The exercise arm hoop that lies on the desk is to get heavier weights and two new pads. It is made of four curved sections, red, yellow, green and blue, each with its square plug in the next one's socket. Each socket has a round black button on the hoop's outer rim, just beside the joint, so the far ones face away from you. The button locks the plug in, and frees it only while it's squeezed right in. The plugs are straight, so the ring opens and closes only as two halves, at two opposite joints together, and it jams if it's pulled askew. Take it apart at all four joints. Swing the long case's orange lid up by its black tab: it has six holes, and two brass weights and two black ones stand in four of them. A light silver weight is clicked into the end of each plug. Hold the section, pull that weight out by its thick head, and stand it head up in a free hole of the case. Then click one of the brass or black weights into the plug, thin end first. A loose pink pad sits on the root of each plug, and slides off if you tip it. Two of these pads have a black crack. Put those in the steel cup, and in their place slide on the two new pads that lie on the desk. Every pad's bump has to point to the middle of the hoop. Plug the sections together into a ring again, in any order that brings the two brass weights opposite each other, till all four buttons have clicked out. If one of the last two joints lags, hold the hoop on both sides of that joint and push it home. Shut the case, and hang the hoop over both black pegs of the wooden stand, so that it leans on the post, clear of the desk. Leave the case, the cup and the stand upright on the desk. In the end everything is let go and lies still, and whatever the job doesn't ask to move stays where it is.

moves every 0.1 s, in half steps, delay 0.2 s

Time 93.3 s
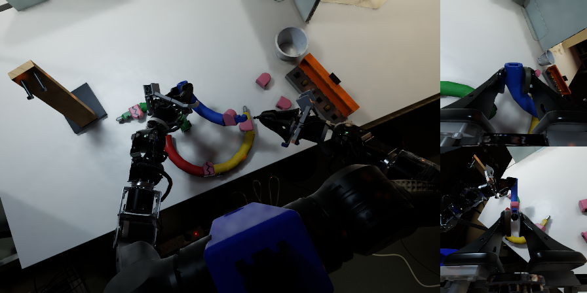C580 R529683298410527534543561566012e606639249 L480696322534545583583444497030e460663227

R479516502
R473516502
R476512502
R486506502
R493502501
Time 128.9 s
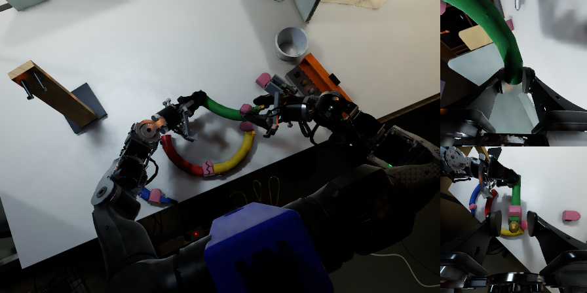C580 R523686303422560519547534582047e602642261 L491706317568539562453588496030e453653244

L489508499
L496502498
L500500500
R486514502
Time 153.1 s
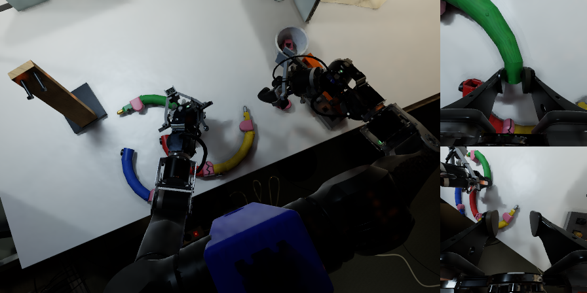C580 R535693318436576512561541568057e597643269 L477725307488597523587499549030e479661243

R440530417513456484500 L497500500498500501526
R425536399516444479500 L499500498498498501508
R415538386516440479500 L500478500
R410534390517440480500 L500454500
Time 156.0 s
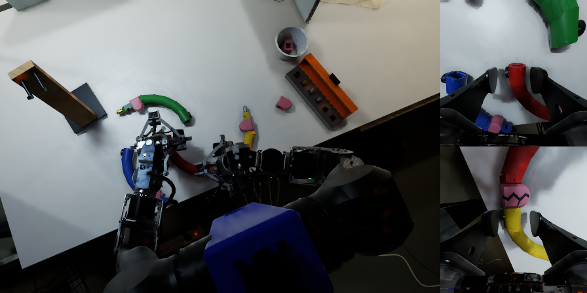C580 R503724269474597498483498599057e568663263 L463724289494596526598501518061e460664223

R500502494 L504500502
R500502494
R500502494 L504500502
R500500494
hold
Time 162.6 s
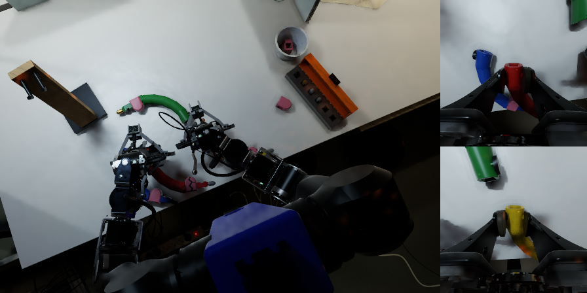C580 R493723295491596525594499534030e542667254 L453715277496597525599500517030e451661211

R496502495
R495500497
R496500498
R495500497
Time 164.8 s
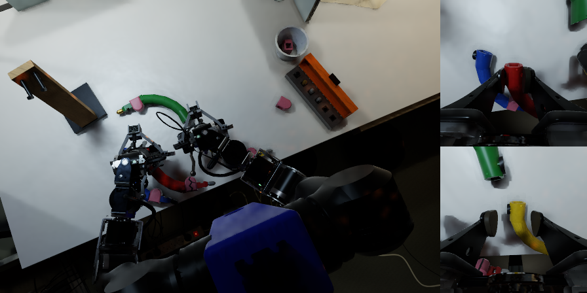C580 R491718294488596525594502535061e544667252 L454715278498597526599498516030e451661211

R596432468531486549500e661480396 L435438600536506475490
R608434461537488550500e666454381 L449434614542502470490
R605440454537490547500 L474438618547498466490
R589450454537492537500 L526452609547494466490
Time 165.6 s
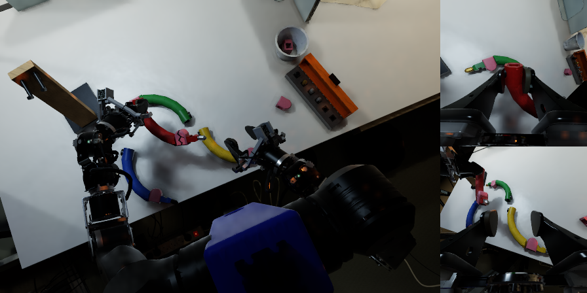C580 R516689287434549558575532558061e588653224 L453697312531564570590455501030e451659225

R510502494 L620502527518494485490
R503504497 L589500519512496490490
L564500511509498492490
L531498505505498496490
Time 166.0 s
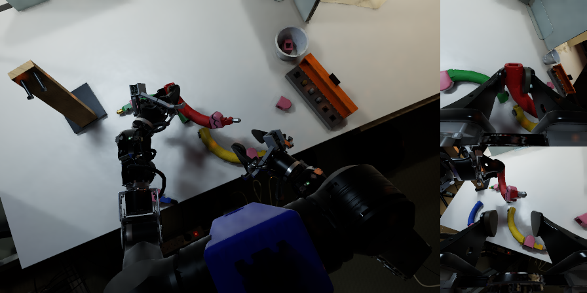C580 R519687285433544560573531560061e592649221 L474696320533548581584446498030e464664226

L514500501
L506500500
L506498500
L504498502
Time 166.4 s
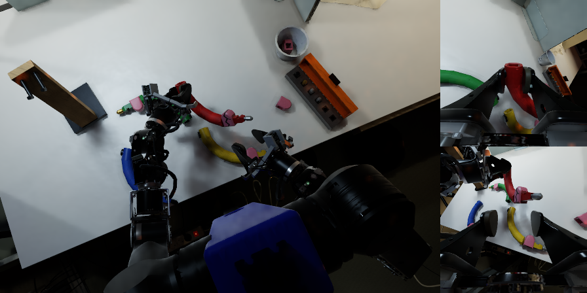C580 R519688285433544560573531560061e592649221 L479696321533545583583444497030e468665226

L504498502
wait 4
R522500510494498515469
R542500522490494529469
R557494549491486539482
R554484564490480547500
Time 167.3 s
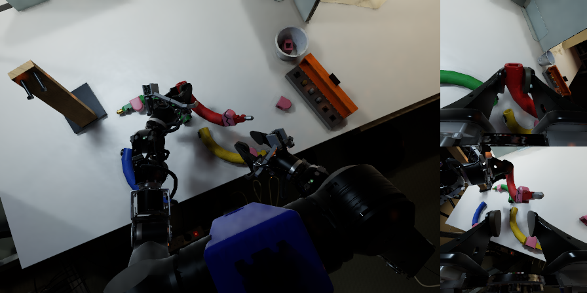C580 R520687285428540556569539561041e594648224 L480696321533545583583444497030e468665226

R538482570498484535500
R517484564504486523500
R480502538503492513500
R456522522504498505500e475530539
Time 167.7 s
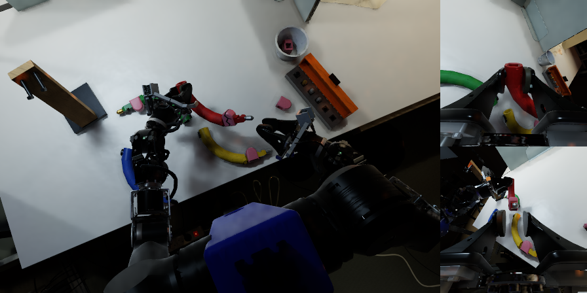C580 R529685295413521545548560565031e601646235 L480696321533545583583444497030e468665226

R451524507e475526529
R460518505
R477506507
R490500506
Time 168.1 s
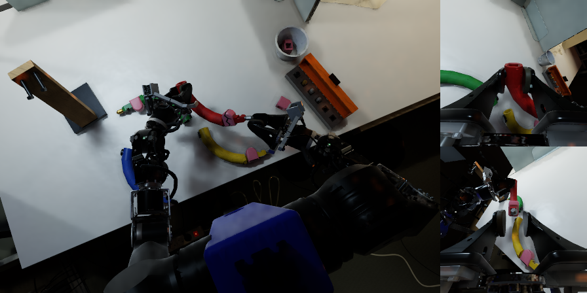C580 R523689297411517542543561567031e598650242 L480696321533545583583444497030e468665226

R497500503
R496498501
R496498501
R496498501
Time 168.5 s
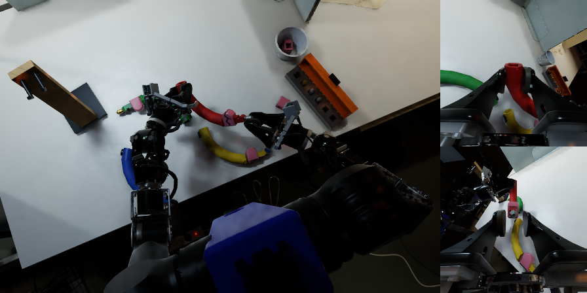C580 R521689298411517542543561567031e596651243 L480696321533545583583444497030e468665226

R496498501
hold
hold
hold
hold
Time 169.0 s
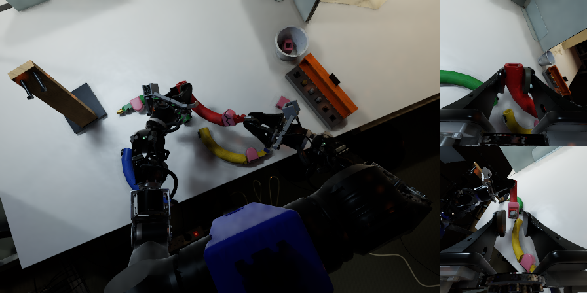C580 R521689298411516543543561567031e596651243 L480696321533545583583444497030e468665226

R500498500500500500469
R499498498500500500469
R500498497500500500484
R500500497500500500489e506494508
R500498500495494491489e517484520
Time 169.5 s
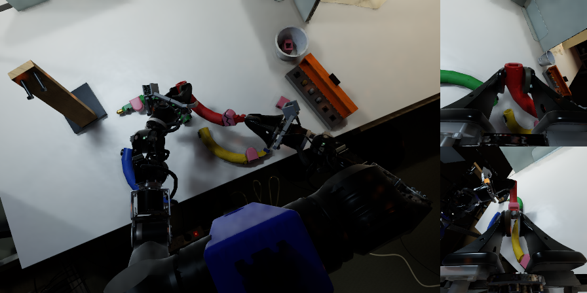C580 R521689298411517543543561567012e596651243 L480696321533545583583444497030e468665226

R502498499490488479489
R503492500493488477490
R506492500496490483490
R514488498498494491490
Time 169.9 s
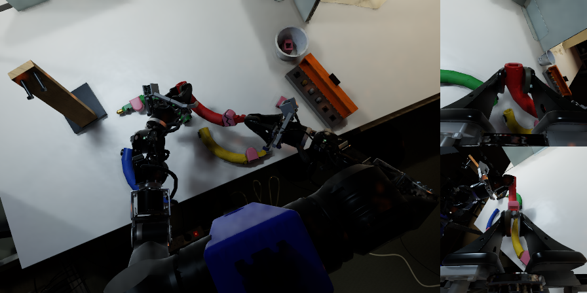C580 R521690298411524540545560565012e598649245 L480696321533545583583444497030e468665226

R523482499500496494490
R530480498 L496504498
R537478497 L493506498
R534480497500500500490 L495504497
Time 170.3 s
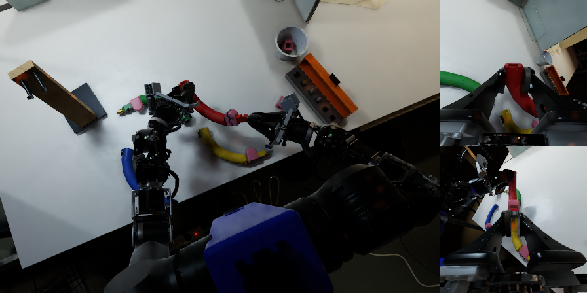C580 R523687298412532535548558566012e602645248 L481695322535544583582443496030e469665227

R530482493
R519490495
R509498495
R502500496
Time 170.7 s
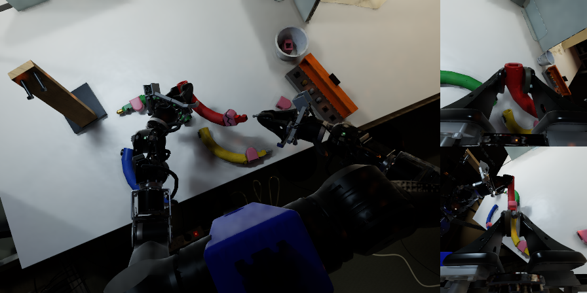C580 R529684298412532536548557566012e606639248 L480696322533545583583444497030e468665226

hold
hold
hold
hold
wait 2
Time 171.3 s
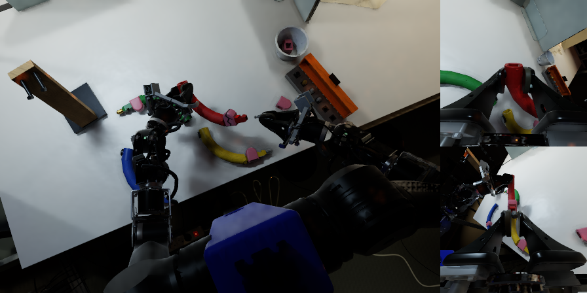C580 R529683298412532536548558566012e607638248 L480696322534545583583444497030e468665226

hold
R523510509497504490490
R547522515495506478490
R582540525492508460490
R602552531487510448490
R616556535487512441490
R619556536487512441490
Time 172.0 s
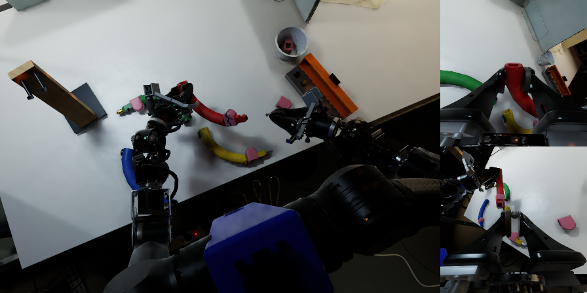C580 R540688301421548537560551562012e610633251 L480696321534545583583444497030e468665226

R619556536488512442490
R619554538488512442490e498494520
R609548539489512447490e493508519
R599542542493512451490
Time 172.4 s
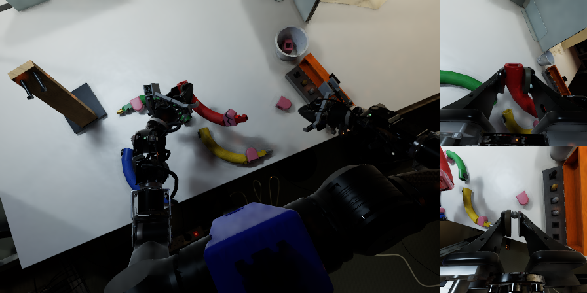C580 R560698307446576537579531553012e613625256 L480696321534544583583444497030e468665226

R571536534496508464490
R549534527495508475490
R523532518498506488490
R505534509
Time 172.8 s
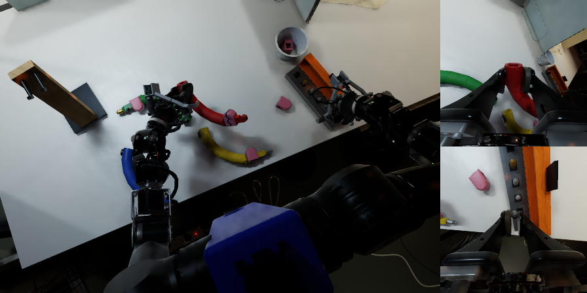C580 R581709313479592533589504546012e611628260 L480696321534544583583444497030e468665226

R495522504
R494510502
R497502503
hold
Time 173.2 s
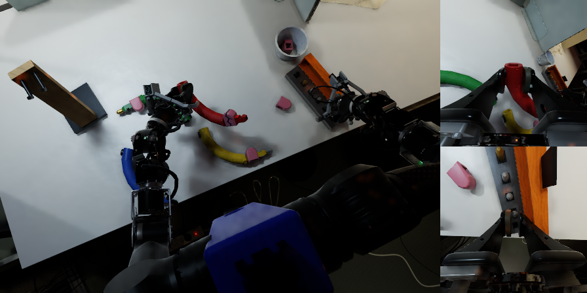C580 R584714315484593532590500544012e609632261 L480696321534544583583444497030e468665226

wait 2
R499512498
R497522497
R497526497
R496524498
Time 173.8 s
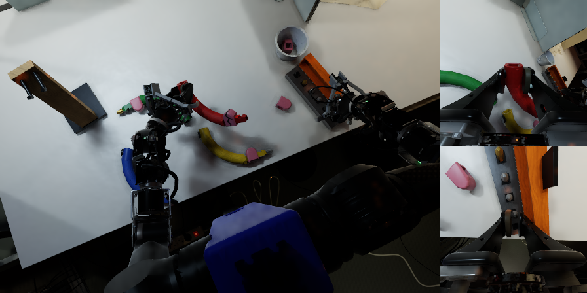C580 R584715315484593533590500544012e608633261 L480696321534544583583444497030e468665226

R498520501
R497520503
R497512503
R497504503
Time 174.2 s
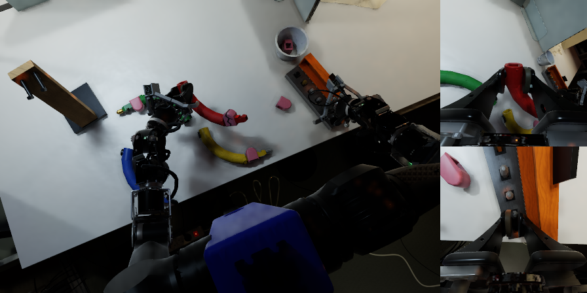C580 R584720314484593532590500544011e606636260 L480696321534544583583444497030e468665226

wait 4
R497502500
hold
hold
hold
R497502500
hold
hold
R497502500501500502514
R497502500501500502513
R499502498500500500510
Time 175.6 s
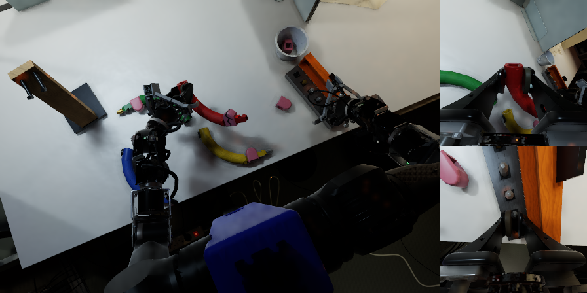C580 R584720314484593532590500544012e606637260 L480696321534544583583444497030e468665226

hold
hold
hold
R500478497
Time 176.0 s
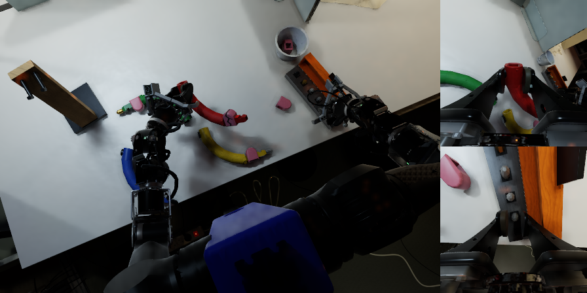C580 R583720315483593533590501544023e606637260 L480696321534544583583444497030e468665226

R500454497
R490456519
R484470537506500500500
R459482563508500504500
R441488582510500505500
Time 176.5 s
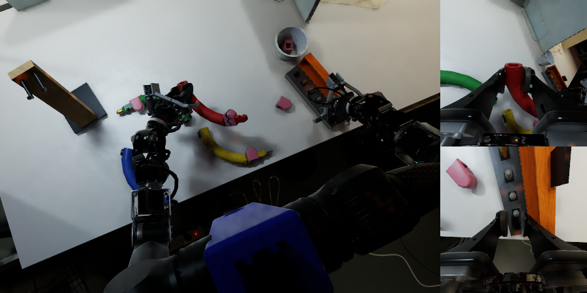C580 R582716314484594531589501545023e608634261 L480696321534544583583444497030e468665226

R431488592511502507500
R433486591512502508500
R450502565509500508500
R470518541507500505500
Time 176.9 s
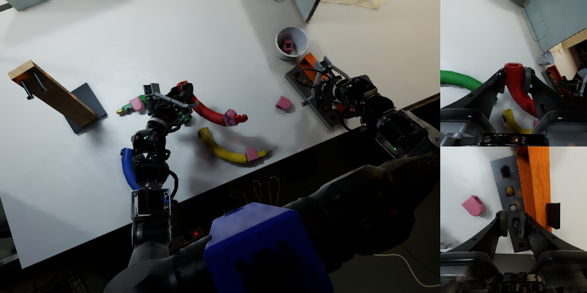C580 R574715326483592535590500544023e602640266 L480696321534544583583444497030e468665226

R487530519
R492534506
R495518507
R497504505
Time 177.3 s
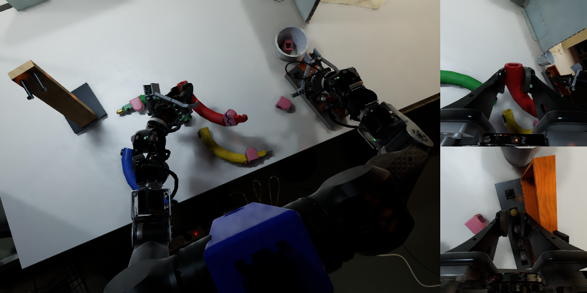C580 R568719334482591538590500544023e594645271 L480696321534544583583444497030e468665226

R497500503
hold
hold
R497500500500500500477
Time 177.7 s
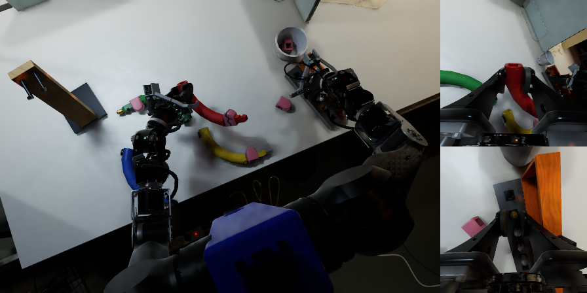C580 R568720334482591538590500544023e592647272 L480696321534544583583444497030e468665226

R497500500500500500477
R497498500500500500489
R497498500500500500489
R503490500500500500489
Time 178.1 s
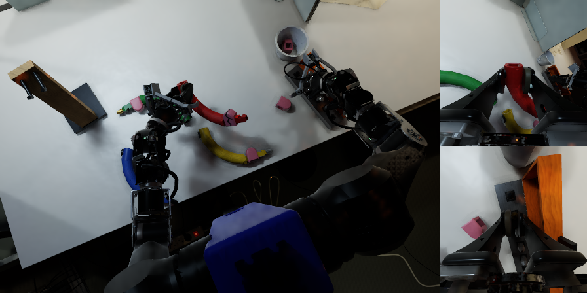C580 R568720335481590539590500544012e592647272 L480696321534544583583444497030e468665226

R507482502
R505466506
R507454505
R504452505
R507458505
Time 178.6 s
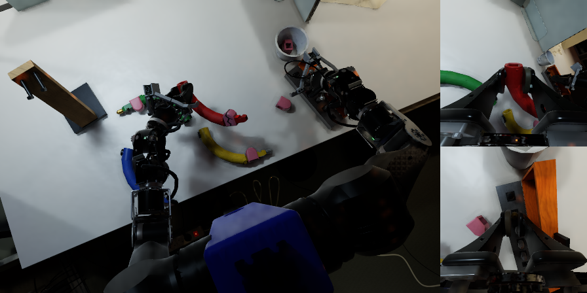C580 R567717334481591537590501544012e594645272 L480696321534544583583444497030e468665226

R510476502
R511488504
R508494504
R505494503
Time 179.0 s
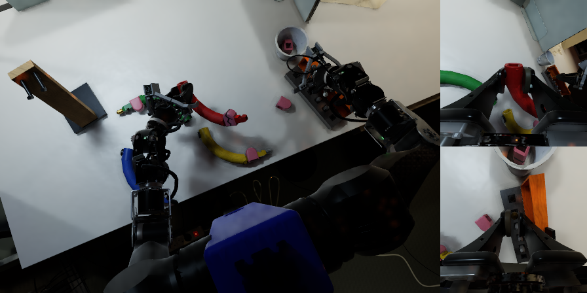C580 R567711334480590538589501545012e597642271 L480696321534544583583444497030e468665226

R507494505
R507494505
R505496503
hold
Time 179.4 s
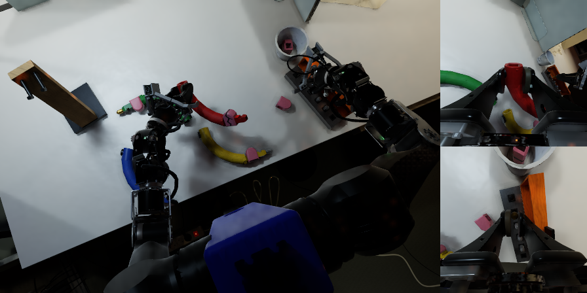C580 R567711334480590538589501545012e597642271 L480696321534544583583444497030e468665226

hold
hold
R486486483502498512490
R470472468503494526490
R453456441506488542490
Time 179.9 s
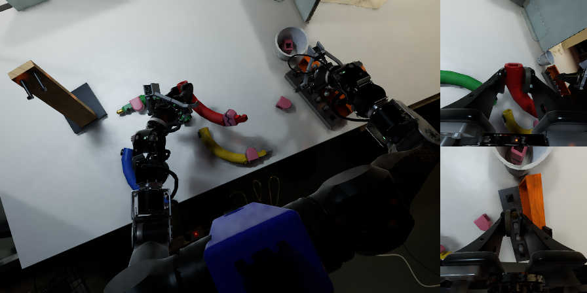C580 R568711335481590538590500544012e598642271 L480696321534544583583444497030e468665226

R442448418509486550490
R439444403505482553490
R439446397504482554490
R437444401507484555490
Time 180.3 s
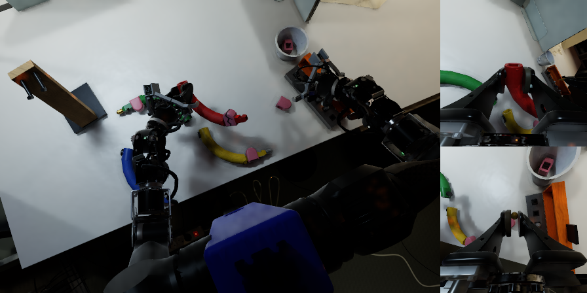C580 R556699325450575542582526551012e605637262 L480696321534544583583444497030e468665226

R435444401505484556490e509504430
R440450410503486553490e500514438
R447454422504490549490
R455474447504492533490
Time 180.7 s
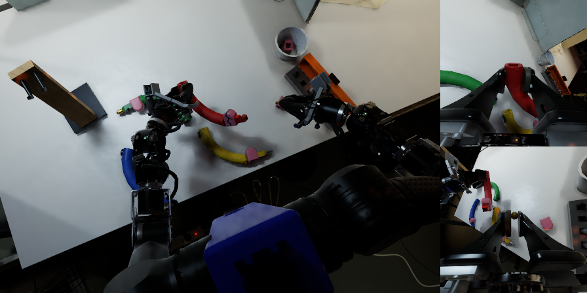C580 R542686307420547538559551563012e609634251 L480696321534544583583444497030e468665226

R456492464501496523490
R461506485500498513490
R463512497500500506490e486522512
R477506504e493510516
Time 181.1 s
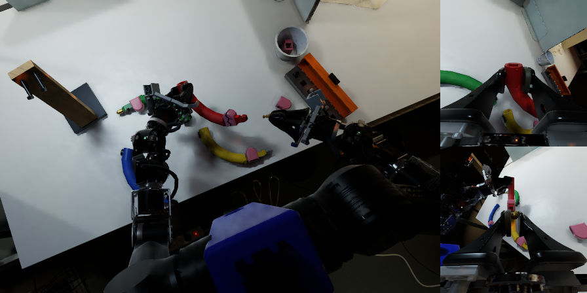C580 R534682298411529534545560566012e607638244 L480696321534544583583444497030e468665226

R490502501
hold
hold
hold
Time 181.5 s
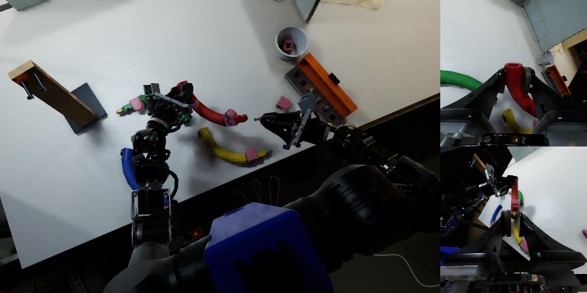C580 R530683297410527534543561566012e606641245 L480696321534544583583444497030e468665226

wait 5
R487506503
R475512505503502497490
R473512505
R474510501
R486506499
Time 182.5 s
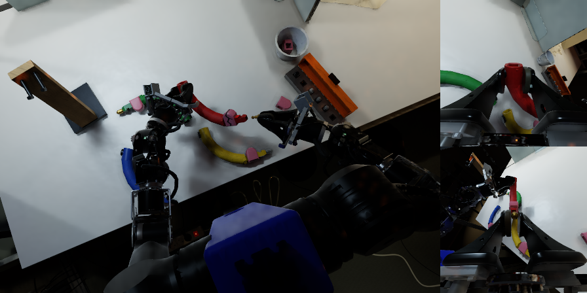C580 R528684298411527535545559567012e604642246 L480696321534544583583444497030e468665226

R494504500e499500508
Re502496509
hold
hold
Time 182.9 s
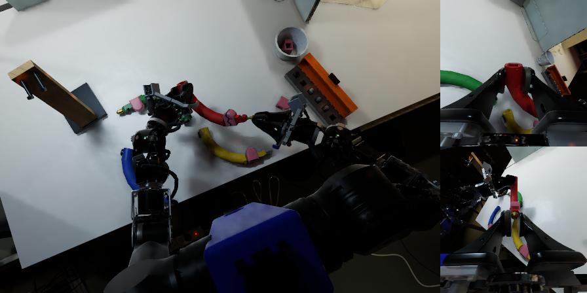C580 R525685298410527535544560567012e603644246 L480696321534544583583444497030e468665226

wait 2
R494504502
R488508502
R479512502
R470518502
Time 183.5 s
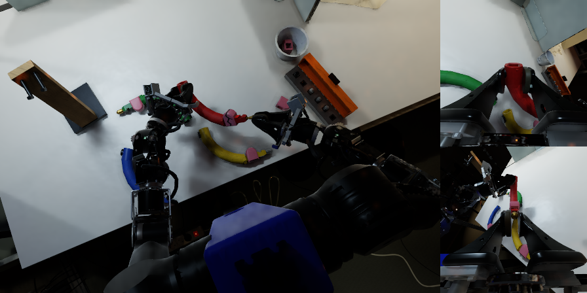C580 R525686298411527535545559567012e602645247 L480696322534545583583444497030e468665226

R467516501
R470516502
R480510498e489510509 L507498502
R490504498e496502508 L510498502
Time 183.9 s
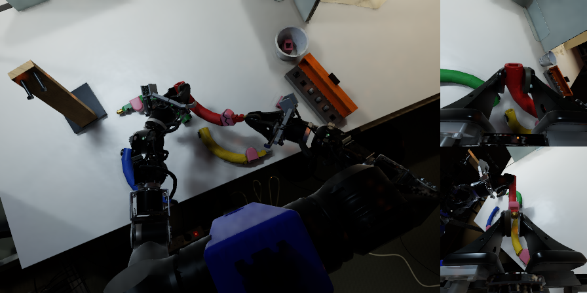C580 R520689299411527536545559567012e599648247 L478696321532545583583445498030e468665226

R493502495 L514496501
R495502497 L514494501
R495502497 L513494502
R493500495 L513494502
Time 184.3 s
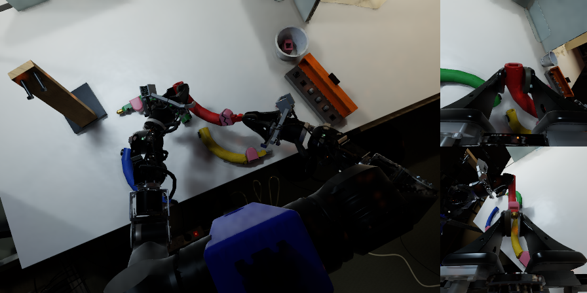C580 R519689299411527536545559567012e598649248 L477697321531546584584445499030e468665226

R495500497 L513494502
R495502497 L511494501
R496502495 L511496501
R493500495 L511496501
R493500495 L511494501
R493502495 L510494502
R496502495 L510494502
R496502495 L511496501
R493502495498498501537 L511496501
R493502495498498501537 L511496501
R495500497498500501527
R500500500500500500507 L473512496497494505490
L472510498497494505490
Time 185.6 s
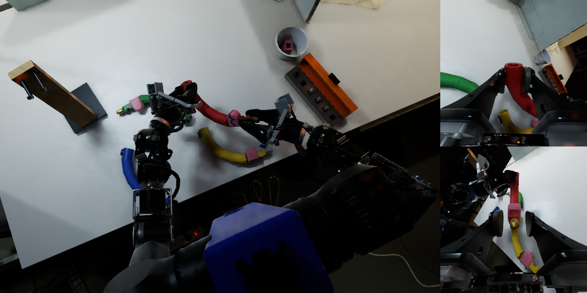C580 R518690299410527536544560567044e598649248 L483695322537543583581442494030e469666227

L480508498497496503490
L489506499
L496504498
hold
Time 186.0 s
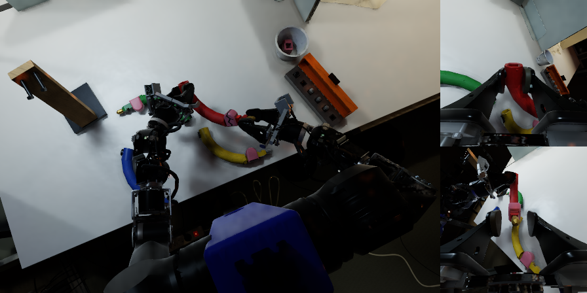C580 R518690299410527536544560567047e598649248 L481696321535544583582443496030e469666227

R481508505
R462516511
R455518512
R460518508
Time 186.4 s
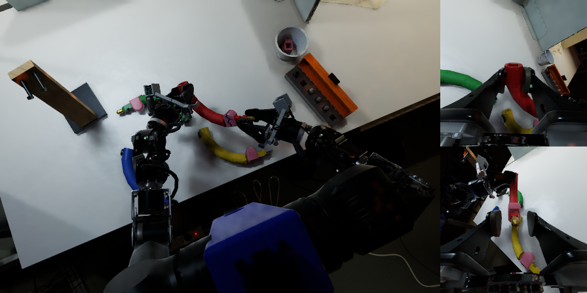C580 R517691299410527535544560567047e596651248 L481696321534545583582443496030e468665226

R477510504
R490502503
R498500504
hold
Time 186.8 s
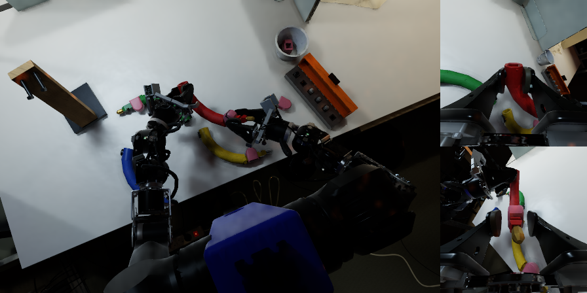C580 R511694300410527535544560567047e591655249 L481696321534545583582443496030e468665226

hold
hold
hold
R500502497502500499460
R500504494500500497460
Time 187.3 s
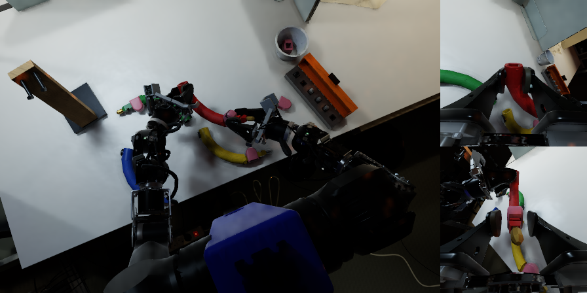C580 R511694300410527535544560567047e591655250 L481696321534545583582443496030e468665226

R500504494499500498468
R500502497500500500474
R514492498500500500474
R527482495500500500474
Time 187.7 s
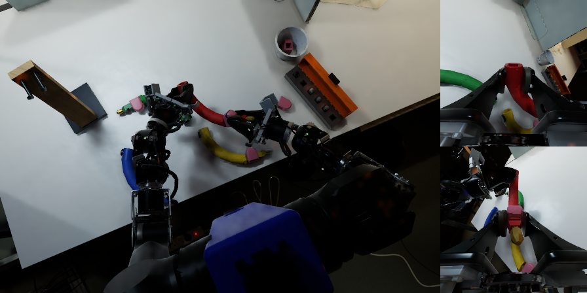C580 R511694300411527536545559567027e591655250 L481696321534545583582444496030e468665226

R542476494
R545476494
R546474493
R546474493
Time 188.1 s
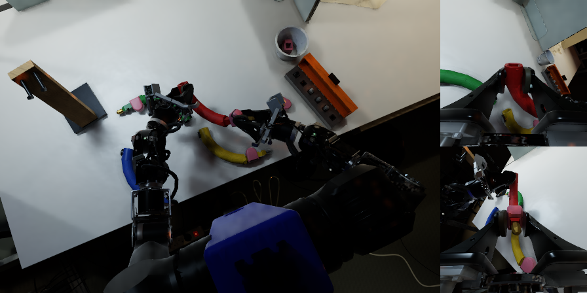C580 R515691300411527536545559567027e595651249 L481696321534545583582444496030e468665226

R553470492
R557466493e550438510
R549472493e543442514
R535480492
